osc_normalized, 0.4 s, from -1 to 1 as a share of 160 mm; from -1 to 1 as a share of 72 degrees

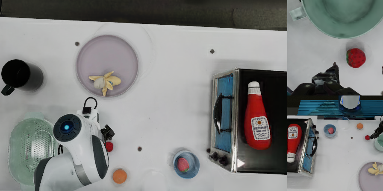R 341 151 99, -23 -10 -97, 74 -66 -11, 65. Camera 491 34 1054, 5 -4 -100, 2 -100 4

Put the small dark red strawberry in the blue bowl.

[-0.060, -0.055, -0.322, 0.016, 0.002, 0.062, -0.44]
